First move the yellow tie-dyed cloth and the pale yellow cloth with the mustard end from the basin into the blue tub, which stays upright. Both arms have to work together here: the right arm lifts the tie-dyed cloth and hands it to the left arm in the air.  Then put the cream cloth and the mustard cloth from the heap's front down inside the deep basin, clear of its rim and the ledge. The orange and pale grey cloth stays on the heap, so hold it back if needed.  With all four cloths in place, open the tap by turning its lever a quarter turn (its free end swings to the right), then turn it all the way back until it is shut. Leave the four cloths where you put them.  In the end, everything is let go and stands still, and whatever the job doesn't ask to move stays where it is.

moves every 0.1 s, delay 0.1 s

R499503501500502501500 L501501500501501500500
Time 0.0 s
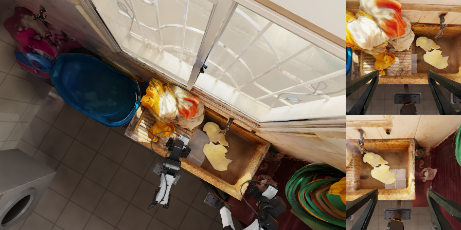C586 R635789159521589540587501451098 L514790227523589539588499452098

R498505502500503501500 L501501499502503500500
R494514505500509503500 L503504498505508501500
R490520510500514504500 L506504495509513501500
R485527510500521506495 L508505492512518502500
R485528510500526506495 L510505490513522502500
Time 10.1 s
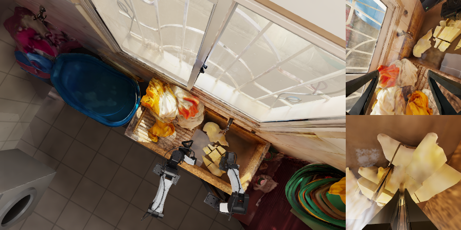C586 R600874182500600498468498405009 L534810220569553549495572430098

R506429530517482494492 L517521488509515499500
R504427529517480493492 L518522487510516500500
R502425527517478493492 L521523487512517500500
R503433525516481494492 L517523487509515500500
R503430526517479494492 L517526486509515501500
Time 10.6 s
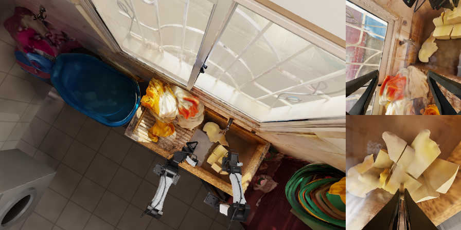C586 R601859185502600505489505401009 L541813220578541547488584447098

R501426526518477494492 L520526487511517500500
R500434526518481495492 L516524487507514501500
R500428527520479495492 L515526485508515501500
R499425523518477495492 L518524486512516500500
R499433519517481495492 L514525485508514501500
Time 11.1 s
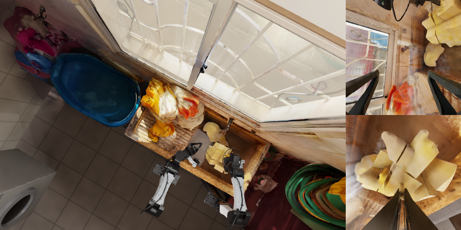C586 R601847188503599511512510401009 L548815220586531541484592465098

R499429520519480495492 L515528484507514502500
R498425518518478495492 L518525485511516501500
R498431519518482496492 L513524485507513502500
R499439519519487497492 L506524484502510503500
R499438515518486496492 L506518485505510501500
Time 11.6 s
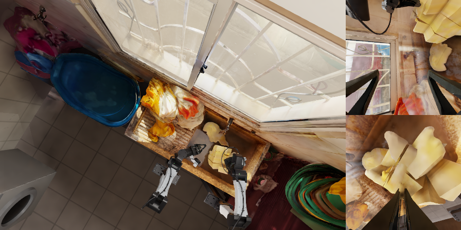C586 R601836191502599516534514407009 L554820219591525533481596481098

R498433513517484497491 L509519486507511501500
R498428515519483496492 L510523485505511502500
R499436513518487497491 L506521485503509502500
R500440510517489496491 L503518486501507502500
R500441510517490497491 L501517486500506502500
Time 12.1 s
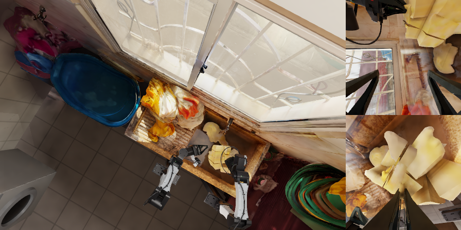C586 R600828193500598519548517414009 L557821219594520528481598492098

R500440511518490497491 L501516487500505502500
R499442510518491498491 L501516487499505502500
R499444508517492498491 L501515487499504502500
R499445507516492498491 L501515488499504502500
R499447506516494498492 L500514488499504502500
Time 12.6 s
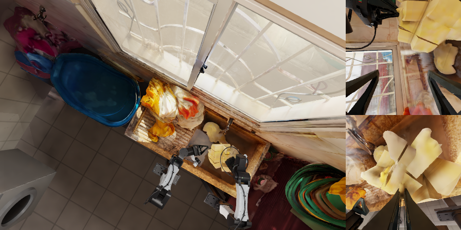C586 R600823194498598522557519420009 L558822218594520526481598495098

R500447507516494498492 L499515488498504502500
R500448506516494498491 L499514488499503502500
R500449507516495498491 L499514489498503502500
R501452506516497498491 L499511491499503501500
R501454505515498499491 L500506495
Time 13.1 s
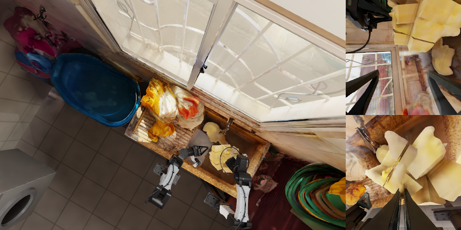C586 R599820195497597523561520423009 L558824217595521524479598495098

R500455504514498499491 L500503497
R501455505515499499491 L500501498
R501455505515499499491
R501459504514499499491
R501467502511499499491
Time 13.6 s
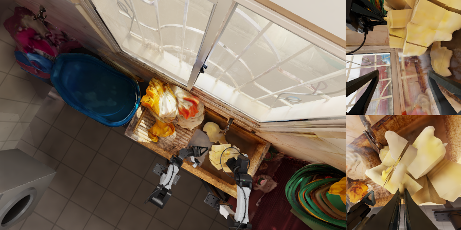C586 R599816196497596528562524425009 L558826215595522522479598495098

R501479500507500499491
R500493499
hold
R500503500
R500503500
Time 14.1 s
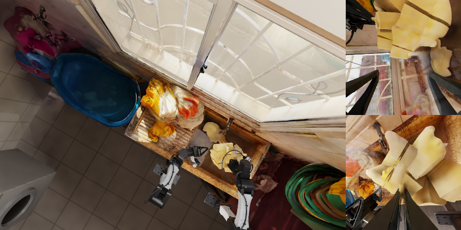C586 R599808196498593536563530428009 L558826215595522522479598495098

R501503500
R501503500
R500503500
R501503500
R501503500
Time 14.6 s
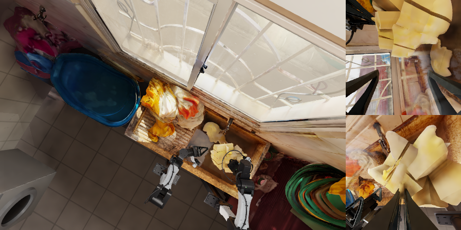C586 R599808196498593536563530428009 L558826215595522522479598495098

R501503500
R501503500
R501503500
R500503500
R500503500
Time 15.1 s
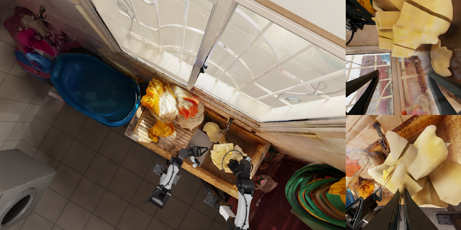C586 R599808196498593536563530428009 L558825215595521522479598495098

R501503500
R500503500
R500503500
R500503500
R500503500
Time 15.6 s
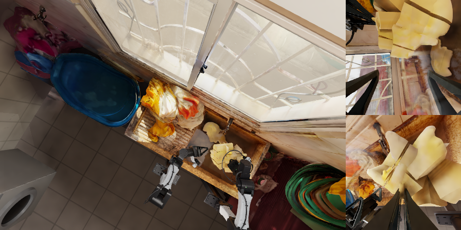C586 R599808196498593536563530428009 L558825215595521522479598495098

R500502500
R500502500
R500502500
R500502500
R500502500
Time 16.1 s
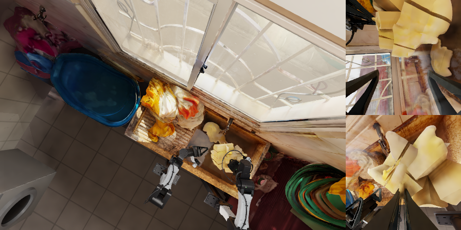C586 R600808196498593536563529428009 L558825215595521522479598495098

R500502500
hold
hold
hold
hold
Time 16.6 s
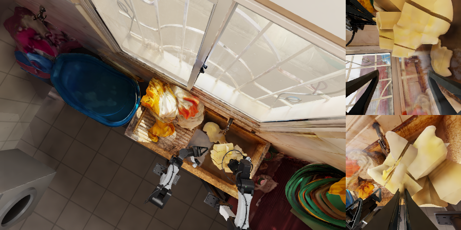C586 R600809196498593536563529428009 L558825215595521522479598495098

hold
hold
hold
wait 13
L503501500501500500500
L506502500502501500500
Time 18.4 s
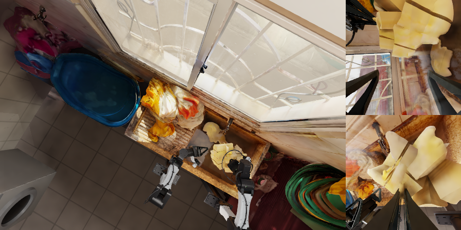C586 R600809196498593536563529428009 L558825215595521522479598495098

L516506499507504501500
L525512498511507502500
L534514499513508502500
L540511502515507502500
L531503507513504501500
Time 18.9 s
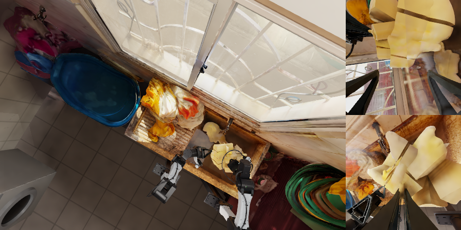C586 R600809196498593536563529428009 L567829212597519514480598506098

L529499511510501500500
L528498512508499500500
L530499512506499500500
L524498513505498499500
L520497513505498499500
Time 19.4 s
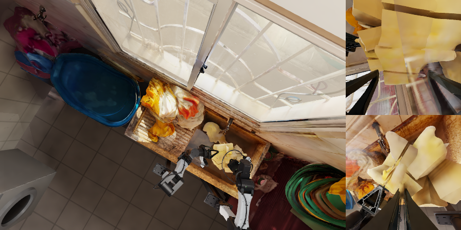C586 R600809196498593536563529428009 L578832212597520511479597515098

L518497512504498499500
L517497511503498499500
L516497510503498499500
L515497510503498499500
L514496510503499499500
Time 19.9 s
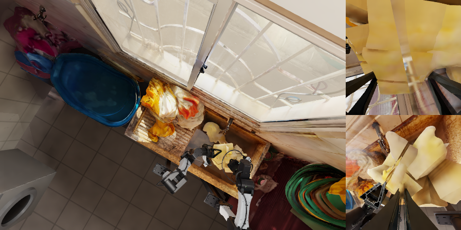C586 R600809196498593536563529428009 L583833213597520512479596516098

L513496510
L513496509
L511497508
L509496508
L507495508502499499460
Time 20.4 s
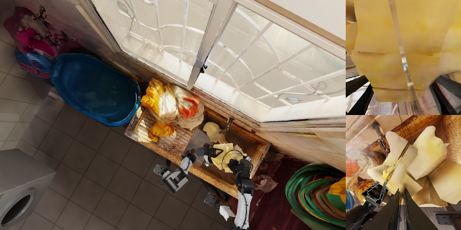C586 R600809196498593536563529428009 L585833214597520512478596516098

L507495508502499499460
L507495508502499499460
L506495507502499499460
R498500500 L504495506501499499460
R497500500 L502495505501499499460
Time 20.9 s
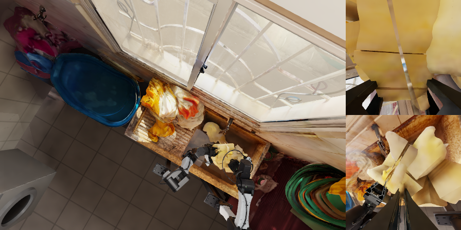C586 R601809196500593536562528427009 L587833214597520512479596518061

R496500499 L501496504501499499460
R496500499 L501496503
R497500499 L501496503
R497500499 L500496503
R497500499 L500496503
R497500499 L501497503
R497500499 L501497502
R497500499 L501497502
R498500499 L500497502
R497500499 L500497502
R498500499 L501497502
R498500499 L501497501
R498500499 L500497502
R498500499 L500497502
R498500499 L500498502
R498500499 L501498501
R498500499 L501498501
R498500500500499501531 L500498501
R498500500500499501531 L500498502
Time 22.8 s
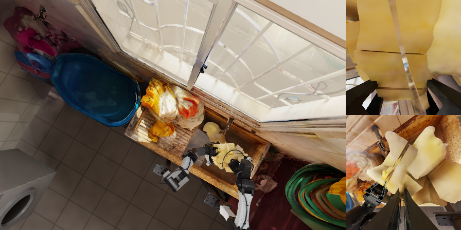C586 R601809197499593536562529427014 L587833215597519512479596518060

R500501499499500499521
R507503499498502496500 L499501494
R509503500498502495500 L501495488500507497490
R510503501499502495500 L501495487500507497490
R511500499499502495500 L501497488500506498490
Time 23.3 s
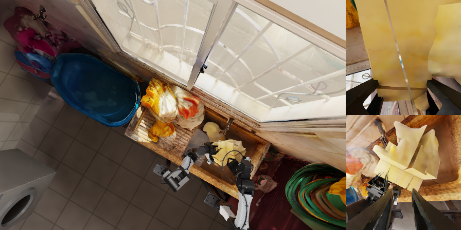C586 R598808196494593537562533429039 L587833218596520519477596517060

R511496497499502496500 L500501490499505500490
R515485490 L496498492499502500490
R520472486 L493496495499500500490
R519470491504500498500 L493495497
R522473489505497496508 L483484496498494500490
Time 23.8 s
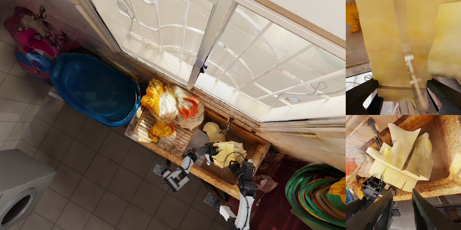C586 R602805192497595532561527426039 L587832216597519514479596518060

R524479482504494494508 L475474496497489499490
R524481483503494494500 L474471498498488498490
R525487481504492492516 L473467504498485496490
R527494480503490490516 L470470506497482498490
R529501476502488488508 L465473506495480499490
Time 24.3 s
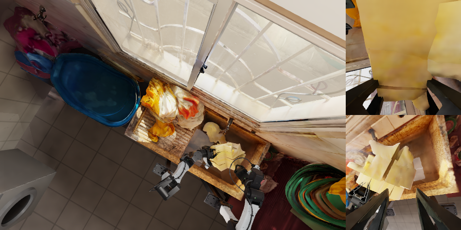C586 R610799184501594535566525429059 L579821213596518522479597512060

R522504483501490490500 L474479508498484498490
R523507482499489489516 L473477511498483497490
R528509479499489488516 L469479511496482498490
R533509474499488486508 L464475511496479498490
R523506482500490489500 L473477513499483497490
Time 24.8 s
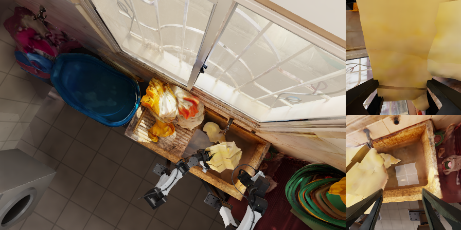C586 R620801175509593537576518437078 L569812212592520535478597503060

R522505482499490489515 L471476516499481497490
R524508481499489489515 L468476518497480498490
R529509476499489488507 L462467519498478497490
R523507481499490490505 L461452521501476493490
R515505487499491492505 L461442521502476492490
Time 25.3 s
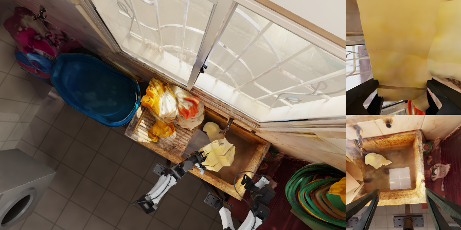C586 R630803167518591538583507445094 L557809213583526549475597491060

R511505492499492494500 L461440520503476491490
R508504495500494497500 L458446521503476492490
R505502498500496498500 L455454522503475493490
R502501500 L455460521503476495490
R502501501 L453465521504476495490
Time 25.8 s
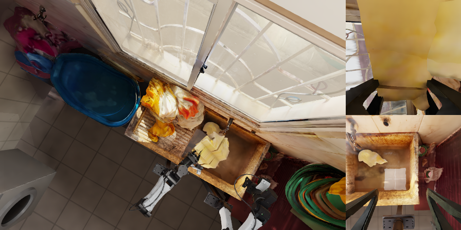C586 R633804163521590538587500450097 L543797217570524567482597484060

R502501501 L451467521506476496490
R502502501 L452469520507477496490
R501502501 L451470519506477497490
L450470518506477497490
L452471516506478497490
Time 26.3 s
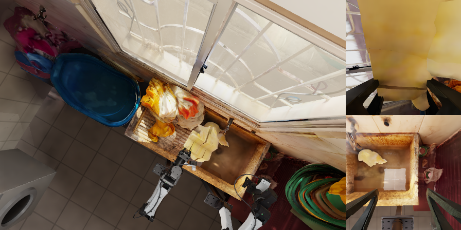C586 R633805164521590539587500452097 L527793223552523583488597481060

L452471515507479497490
L451472515506479498490
L453473514506480498490
L455475514506482499490
L457477515506484499490
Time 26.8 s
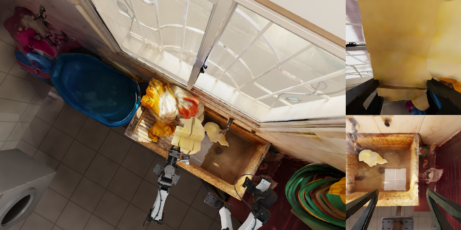C586 R633805164521590539588501452097 L508790229528520594495598480060

L456479517505484500490
L457480518505484501490
L458482519505485501490
L458482519506485502490
L469483513505489502490
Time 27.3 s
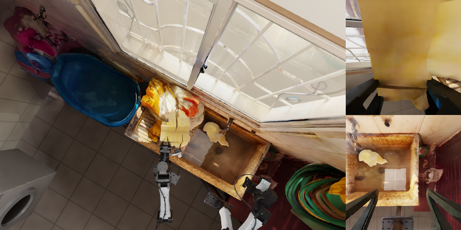C586 R633805164521590539588501452097 L491789236507519598501598481060

L468486513504489502490
L464487516504488502490
L456487519504485503490
L465489514503487503490
L465488513503487503490
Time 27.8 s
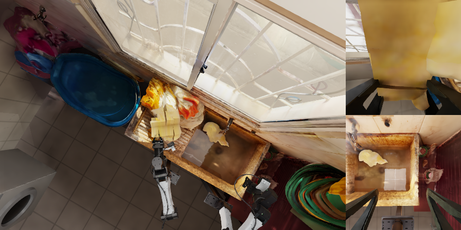C586 R633805164521590539588501452097 L478790243493518598504598482060

L461485515504485503490
L452485518504482503490
L460485513503484503490
L459485514504484503490
L458484516505485503490
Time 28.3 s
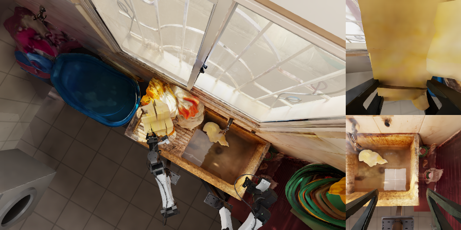C586 R633805164521590539588501452097 L466793249481520596506598481060

L452485520505483503490
L461486513503485502490
L462490514503486502490
L460490517504487502490
L456492522504486502490
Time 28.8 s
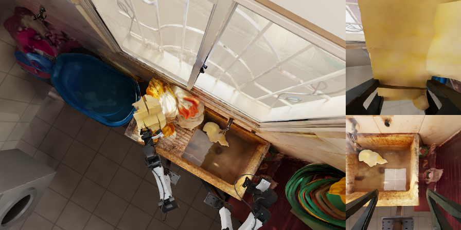C586 R633805164521590539588501452097 L455797257470520593507598481060

L463490514503488502490
L462492514503487502490
L460491518504487503490
L455492523504486503490
L462490515503488502490
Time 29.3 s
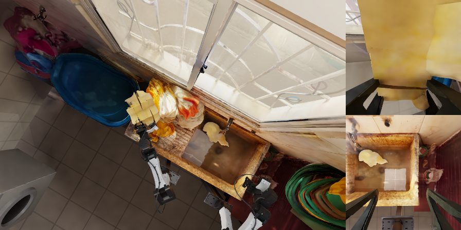C586 R633805164521590539588501452097 L444803265463522590509598480060

L461492514503487502490
L459492517503487503490
L455495523503486503490
L461493515503487503490
L460494514503487503490
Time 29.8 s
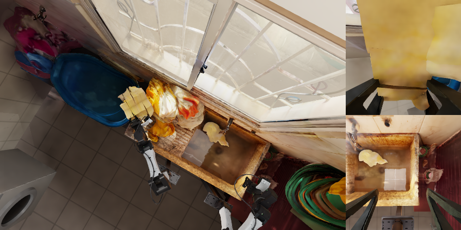C586 R633805164521590539588501452097 L433808273455524586512597479060

L458495516503487503490
L454498521502486502490
L461494514502487502490
L461494513502487502490
L458495514502487502490
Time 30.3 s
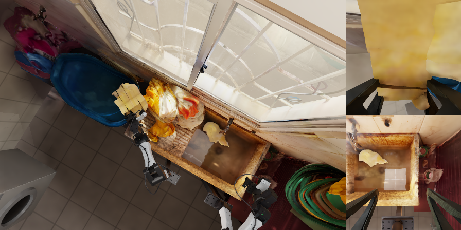C586 R633805164521590539588501452097 L423815281449527582515596477060

L455500519502487502490
L463498511501489502490
L465504509499489501490
L463506510498490500490
L460509516499490499490
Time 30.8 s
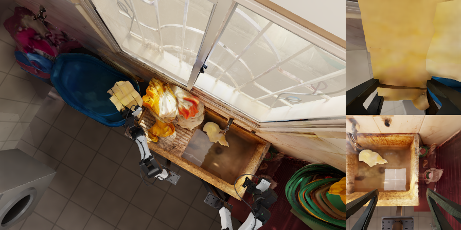C586 R633805164521590539588501452097 L414823288445532577519595474060

L466502510500491500490
L467504509499491500490
L465506511498491500490
L462509516498491499490
L467504510499491500490
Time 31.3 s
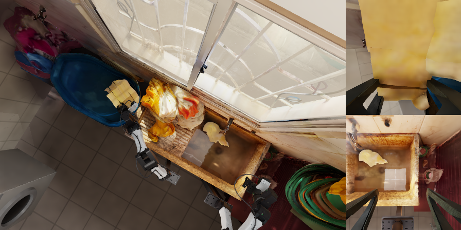C586 R633805164521590539588501452097 L405833295444541572525591468059

L467506508499491500490
L465507510498491500490
L461510515497491500490
L467504509499492501490
L469508506498492501490
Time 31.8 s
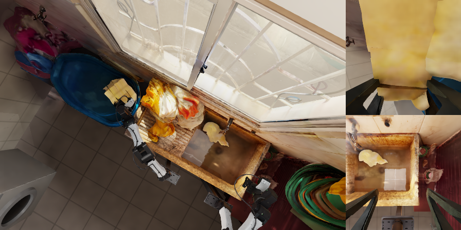C586 R633805164521590539588501452097 L398845301445550567532587462059

L470513506497493500490
L469517509496493499490
L474524504495493498490
L479527500495494498490
L483529498494494498490
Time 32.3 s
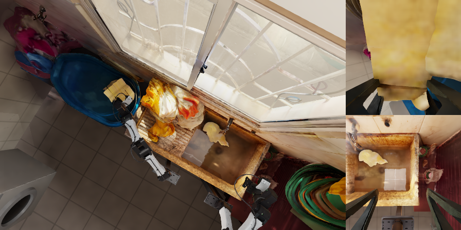C586 R633805164521590539588501452097 L392858304447559561540581456059

L484514498497495500490
L485514498497495500490
L486515498496496499490
L485519499496496499490
L486517497497496499490
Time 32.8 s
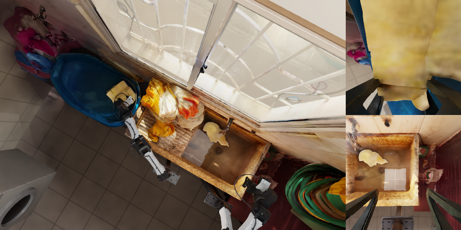C586 R633805164521590539588501452097 L392873304451568554546573450059

L487517496497497499490
L488514496497497499490
L488509498498497500490
L489506499498498501490
L490505499498498501490
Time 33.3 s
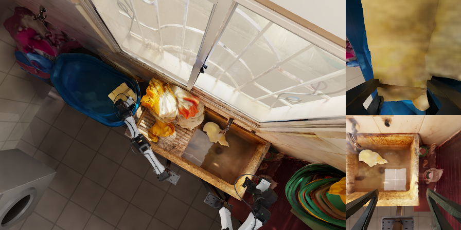C586 R633805164521590539588501452097 L391883303454574550551568447059

L491503499
L491503498498499501490
L492504497
L492504497498499501490
L492505497
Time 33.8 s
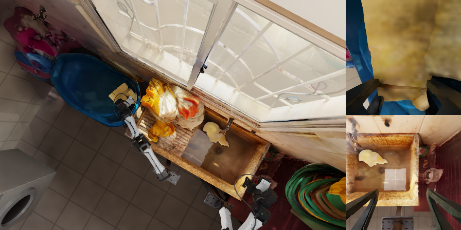C586 R633805164521590539588501452097 L391886304455575548552566446059

L492503497
L493501497
L493498497
L493497497
L493497497
L493497497
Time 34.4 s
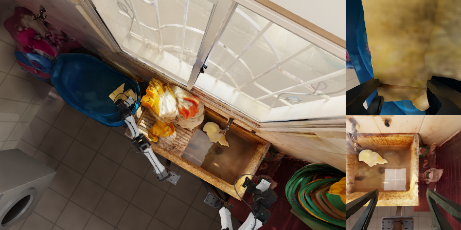C586 R633805164521590539588501452097 L391888304455576548553565446059

L493497497
L494498497
L494498497
L495498498
L496498498
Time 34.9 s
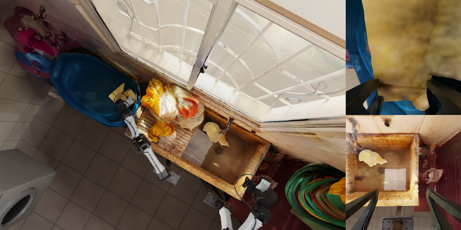C586 R633805164521590539588501452097 L390888303455576548552565445059

L497498498
L498499499
hold
hold
L500499500499499500539
L500499500499500500539
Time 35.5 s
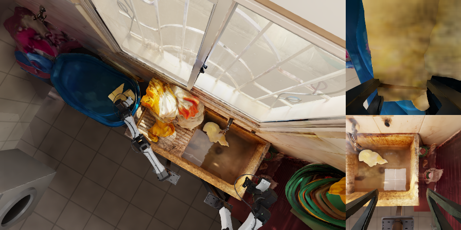C586 R633805164521590539588501452097 L389887303455575547552566445063

L500502499499500499530
L507523491495500496500
L508526490494500495500
L508525490494500496500
L507523491495500496500
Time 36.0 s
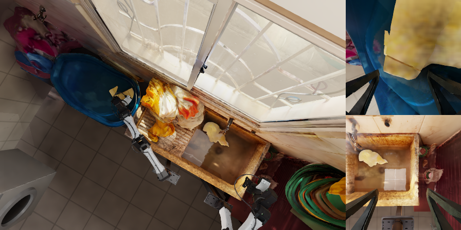C586 R633805164521590539588501452097 L387881305452572550550569448097

L506521493496500497500
L504516495497500498500
L506509494
L508505492
L513488487
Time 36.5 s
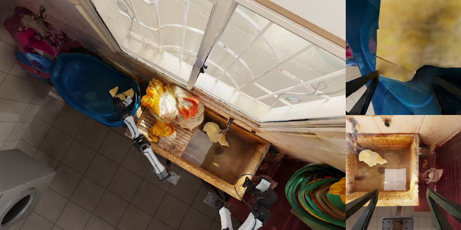C586 R633805164521590539588501452097 L388885303452574547552567447097

L518472486
L519454488
L516437494503502500500
L510418502505502502500
L505428508506502503500
